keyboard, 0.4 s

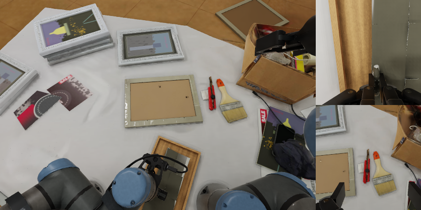R 288 309 287, 1 88 48, 100 0 -1, 88. L -24 683 -27, 11 99 -5, 91 -12 -41, 9. Camera 719, 0 91 42, 100 0 0

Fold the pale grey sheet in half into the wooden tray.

L> r5 w1 z19
